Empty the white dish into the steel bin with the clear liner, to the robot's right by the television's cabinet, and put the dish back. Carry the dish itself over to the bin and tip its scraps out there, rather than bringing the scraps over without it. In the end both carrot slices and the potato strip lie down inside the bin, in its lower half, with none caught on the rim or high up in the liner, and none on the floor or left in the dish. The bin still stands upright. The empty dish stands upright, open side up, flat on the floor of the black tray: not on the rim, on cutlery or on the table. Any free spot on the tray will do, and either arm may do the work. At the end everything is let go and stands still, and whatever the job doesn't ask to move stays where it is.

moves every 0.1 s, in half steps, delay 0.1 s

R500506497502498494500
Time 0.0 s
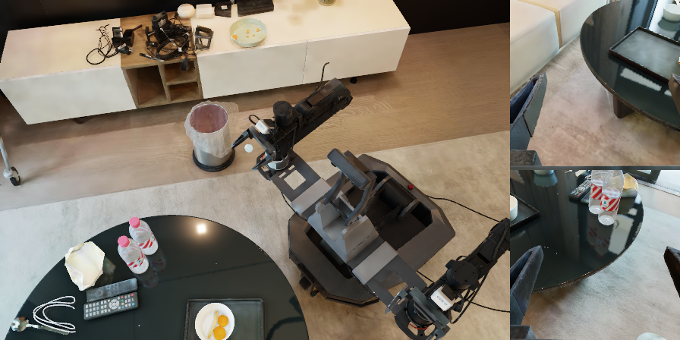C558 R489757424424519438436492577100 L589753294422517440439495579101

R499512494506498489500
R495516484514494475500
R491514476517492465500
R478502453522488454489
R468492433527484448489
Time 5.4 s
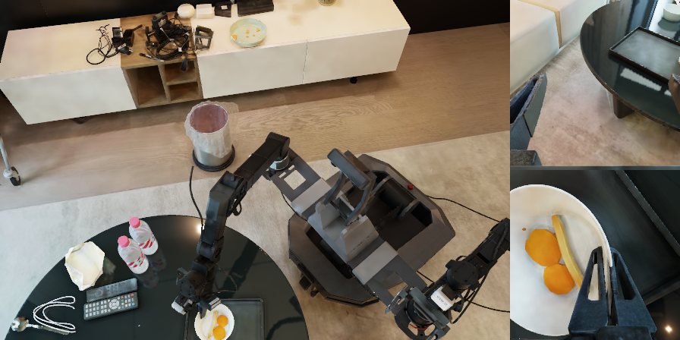C558 R458814316489582444424529558004 L589753294422517440439495579101

R502506501
R502506501
R502506501
R502508501
R502508501
R502508501
R500508503
R502508504
R502498504
R500486503
R500458507
R497432510
R493420515
R490426523
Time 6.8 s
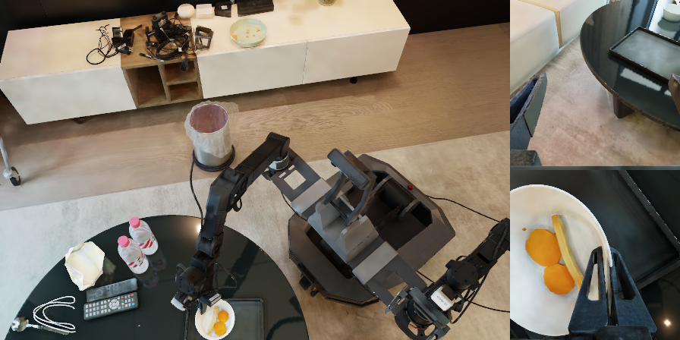C558 R458807318490583445424529559004 L589753294422517440439495579101

R493452525
R493474522
R496490515
R500496507
R498498503
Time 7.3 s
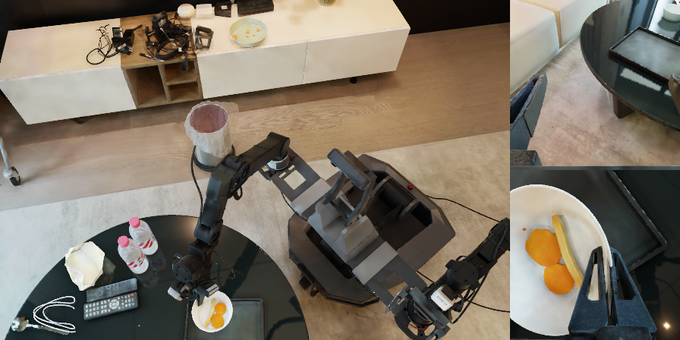C558 R457798321489582444424529558004 L589753294422517440439495579100

hold
hold
hold
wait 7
R500496510500504500497
R497492520500508500497
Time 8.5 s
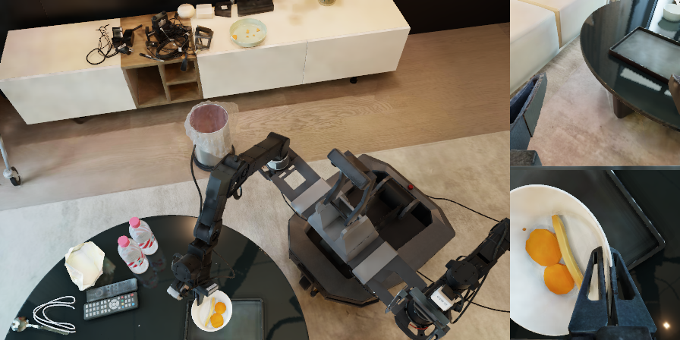C558 R457798322489582445424529558004 L589753294422517440439495579100

R492482544500516500497
R487476560502522501498
R481468591502530501497
R477464609499536502497
R474464626500540503498
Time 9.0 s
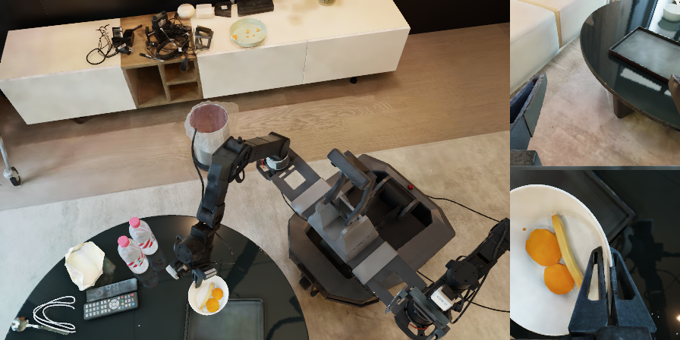C558 R454793336480583447436530571004 L589753294422517440439495579100

R475466632502538501497
R472470635500538500497
R468474637499538502497
R468478637502536501498
R470480638502536501497
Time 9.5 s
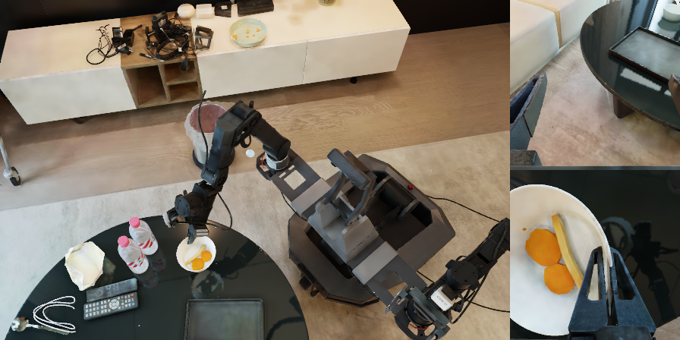C558 R447786368464583457462530588004 L589753294422517440439495579100

R468482637499534502498
R468486637500534500497
R467490638502534501497
R468490637502532501498
R469494640500532500497
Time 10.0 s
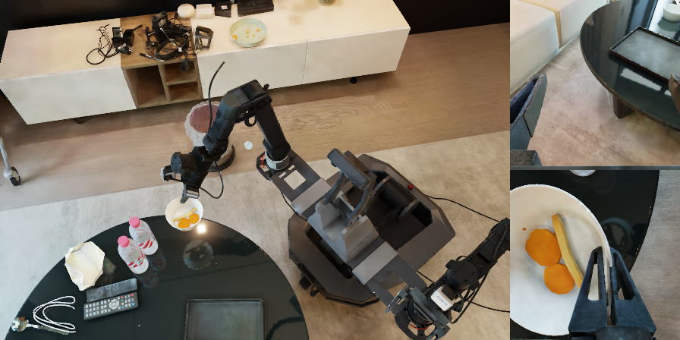C558 R439782402453583469488529595004 L589753294422517440439495579100

R469494640500532500498
R469498643502534501497
R469500640502532501497
R470506641506532499497
R472510642508532499497
